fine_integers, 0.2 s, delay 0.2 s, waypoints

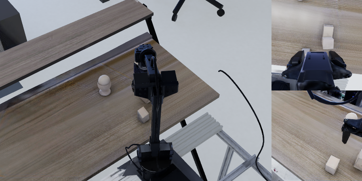R 228 -139 110, 2 0 -100, 12 -99 0, 55. Camera -451 414 1032, 54 -41 -73, -61 -79 0
22803,-13945,11047,31356,1814,238,5510

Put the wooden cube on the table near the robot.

23812,-16239,10047,31406,1821,-154,5600
